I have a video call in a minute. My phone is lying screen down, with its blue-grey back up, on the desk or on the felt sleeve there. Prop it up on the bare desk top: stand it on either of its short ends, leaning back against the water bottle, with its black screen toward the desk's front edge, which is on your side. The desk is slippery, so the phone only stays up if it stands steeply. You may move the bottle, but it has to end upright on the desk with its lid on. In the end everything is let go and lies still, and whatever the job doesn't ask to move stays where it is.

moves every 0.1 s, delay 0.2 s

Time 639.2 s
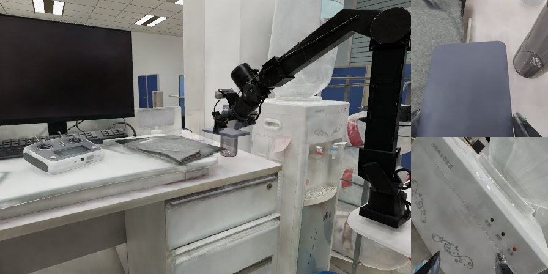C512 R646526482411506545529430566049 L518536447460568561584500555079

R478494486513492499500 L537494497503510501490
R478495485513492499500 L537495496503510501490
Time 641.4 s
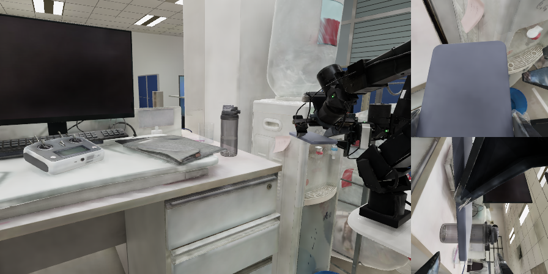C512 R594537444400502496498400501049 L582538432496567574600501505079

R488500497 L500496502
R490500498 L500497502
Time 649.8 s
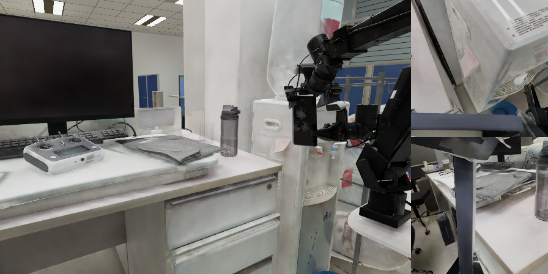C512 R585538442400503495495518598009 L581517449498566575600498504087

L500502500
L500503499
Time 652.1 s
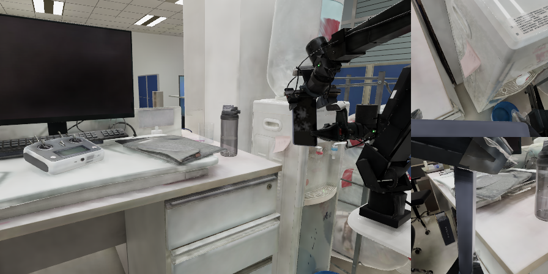C512 R585537442400503495495518598012 L581519449499566575600497504078

R501509499500500497512 L495497501501498502490
R501509500 L494497501501498503490
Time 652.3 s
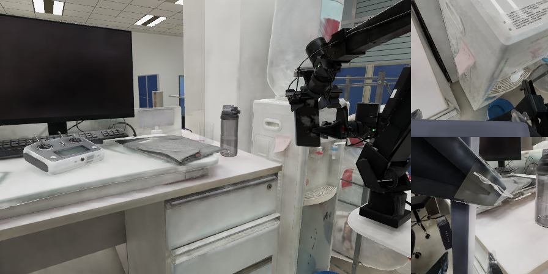C512 R584535442400500495495518598041 L582519449502567574600495502078

R501509499 L496497501
R500507499 L497497502
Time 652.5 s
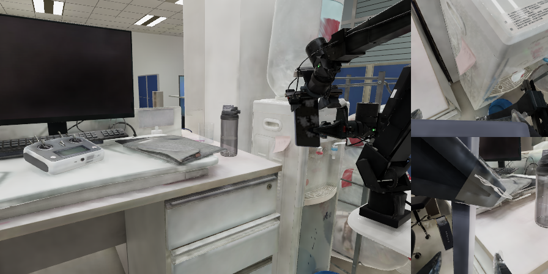C512 R585535442400500495495518598047 L582519449501567574600496503078

R500505500 L499497501
R514503501 L500498501
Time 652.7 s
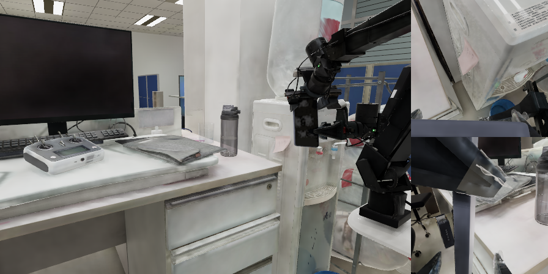C512 R585536442400501495495518598047 L581519449499567574600497504078

R528501502
R536495503 L487499499
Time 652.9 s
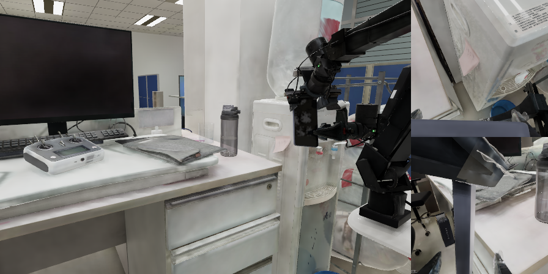C512 R586538442400503495495518598047 L581519449499567574600497504078

R537490503500500504500 L474499498
R525492502500500503500 L478500499
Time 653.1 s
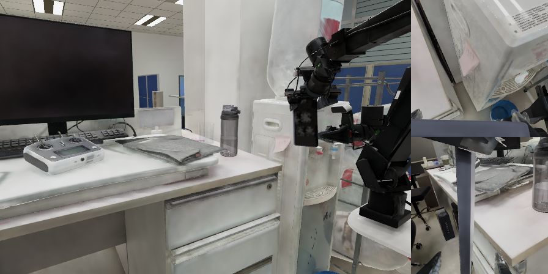C512 R592540442400505495496518598047 L580519449499566575600497504078

R510493502 L478505502500498499490
R501493501 L474508505500496497490
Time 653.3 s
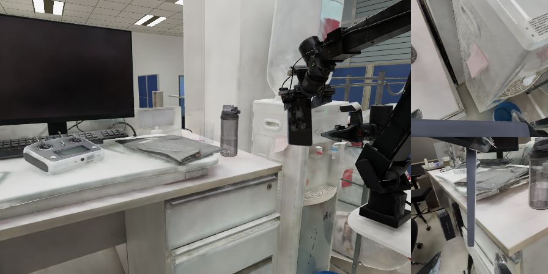C512 R598539442400504495496518598047 L574518449497566575600498506078

R500495501 L464509507500493498490
R500495501 L477504505501496499490
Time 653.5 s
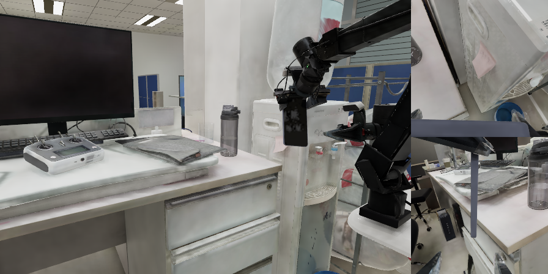C512 R600538443400504495496518598047 L571519450497566575600497508078

R500496501 L481506509502493498490
R500496501 L477511514502489497490
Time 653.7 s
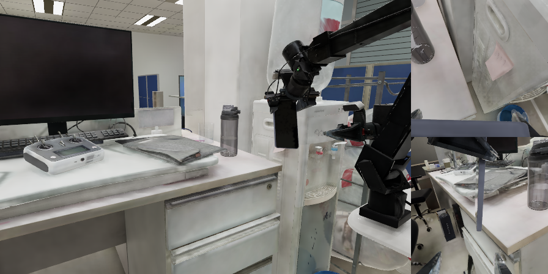C512 R600538443400504495496518598047 L563521451493567574599496514078

R500497500 L475513514501487497490
R500497500 L474513513501485497490
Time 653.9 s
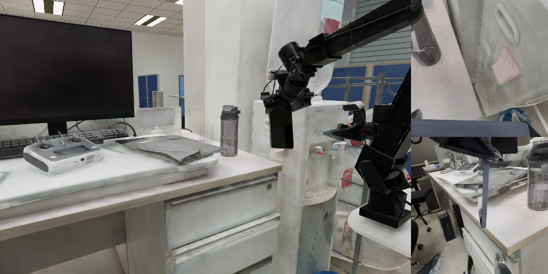C512 R600538443400503495496518598047 L560522453490566575598495517078

L477511513502486497490
L478510512502487498490
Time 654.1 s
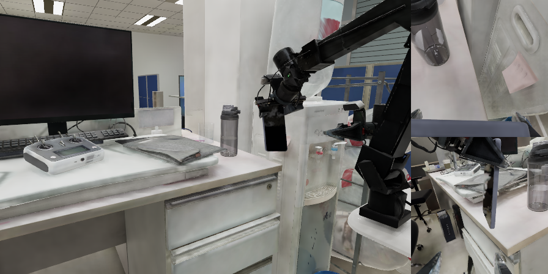C512 R600537443400503495495518598047 L556525455485566573597494525078

L483507509501490498490
L486505507501491498490
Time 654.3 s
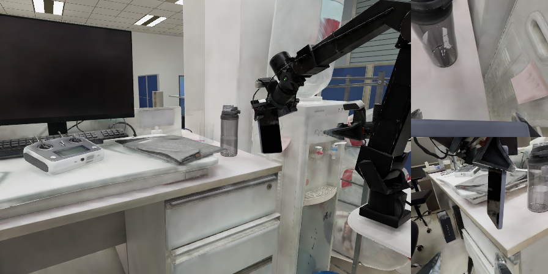C512 R600537443400503495495518598047 L552528458480566572594492533078

L489504506501493499490
L490505505501494499490
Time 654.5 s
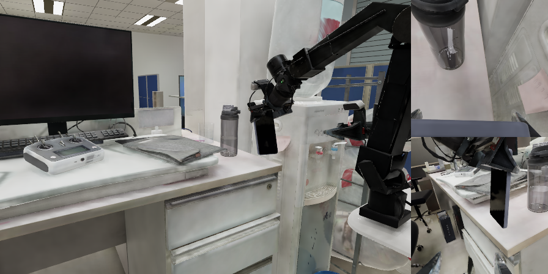C512 R600537443400502495495518598047 L549529459476566571592491539078

L492504504500495499490
L492503504500495499490
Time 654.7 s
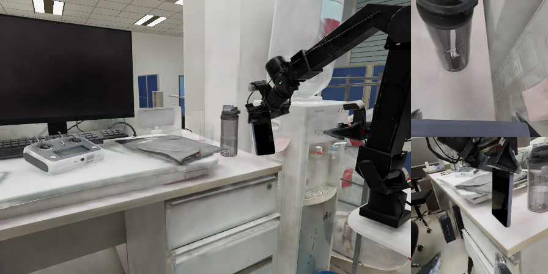C512 R600537443400502495495518598047 L547530460473566570590491543078

L492503503500495499490
L493504503501495499490
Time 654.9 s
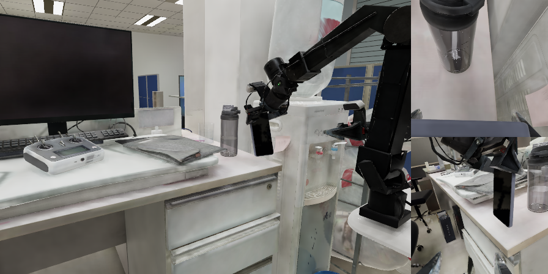C512 R600537443400502495495518598047 L545531461472566570589490545078

L494503503501496499490
L496502502
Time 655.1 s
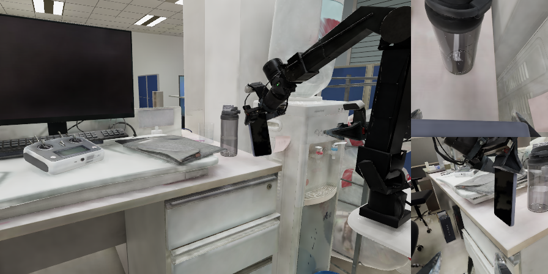C512 R600537443400502495495518598047 L544531462470566569587490547078

L498501500
hold
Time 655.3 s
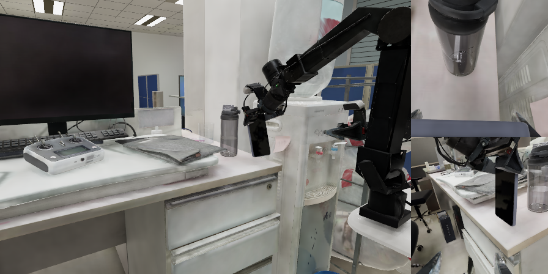C512 R600537443400502495495518598047 L543532463469566569587489549078

hold
hold
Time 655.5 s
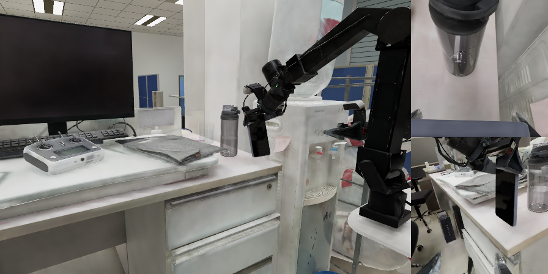C512 R600537443400502495495518598047 L543532463469566569586489549078

L489505510
L480509521
L480510522
L484508520
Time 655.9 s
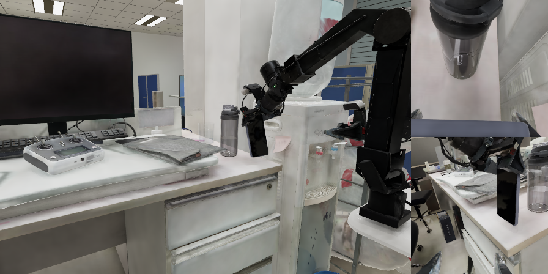C512 R600537443400502495495518598047 L541533465468566568586489550078

L487506518
L488506516
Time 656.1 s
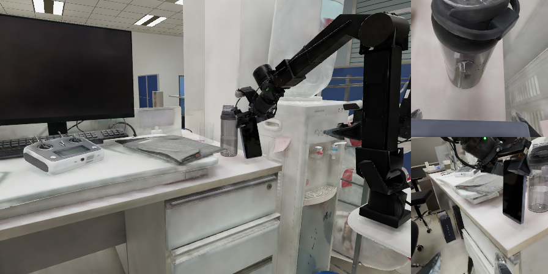C512 R600537443400502495495518598047 L537535469468566568585489551078

L491505512
L493504510
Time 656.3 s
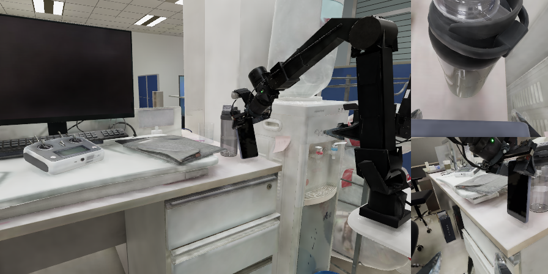C512 R600537443400502495495518598047 L534537473468566568585489551078

L495503508
L498502505
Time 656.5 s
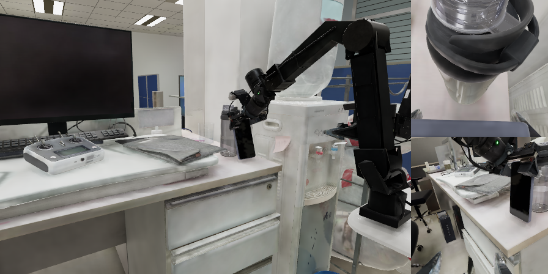C512 R600537443400502495495518598047 L532538475468566568585489551078

L498502504
L497502505
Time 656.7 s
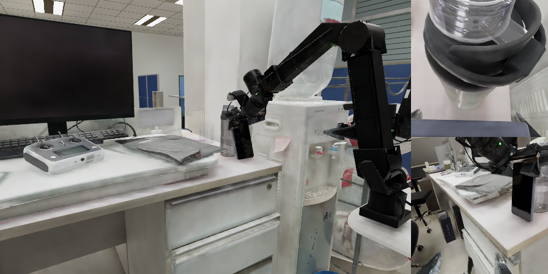C512 R600537443400502495495518598047 L531538476468566568585489551078

L496503505
L496504505
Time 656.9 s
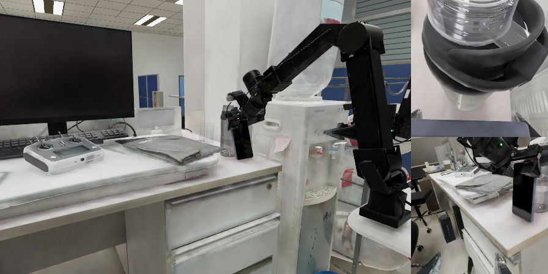C512 R600537443400502495495518598047 L531539477468566568585489551078

L497503504
L499503502
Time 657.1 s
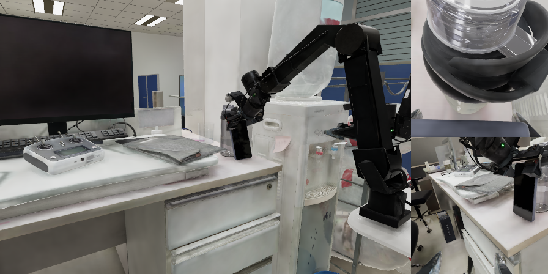C512 R600537443400502495495518598047 L530539478468566568585489551078

L501503500
L501503499
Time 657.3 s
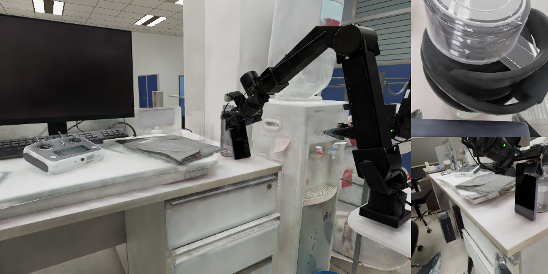C512 R600537443400502495495518598047 L529539479468565569585488551078

L502503499
L501503499
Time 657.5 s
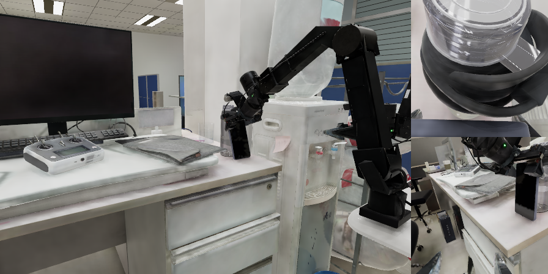C512 R600537443400502495495518598047 L529539479468565569585488551078

L501503499
L501503499
L501503499
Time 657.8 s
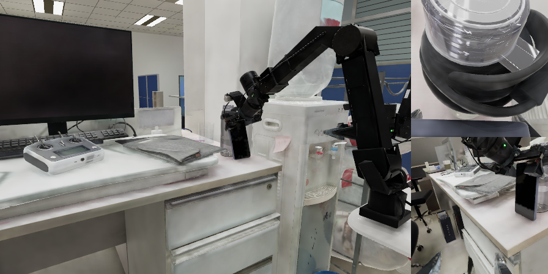C512 R600537443400502495495518598047 L529539479468565569586488550078

L501503499
L501503499
L501502499
L501502499
L501502499
L501502499
L501502499
L501502499
L501502499
L501502499
L501502499499500500514
L500502499499500500511
L500502499499500500509
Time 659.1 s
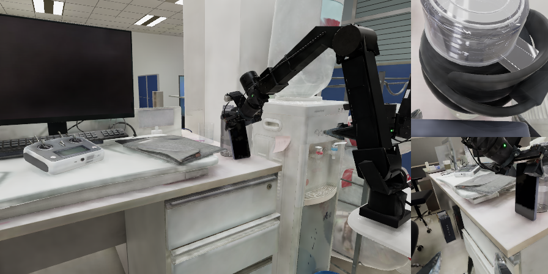C512 R600537443400502495495518598047 L529539479468565569586489550078

L499497501
L499495502
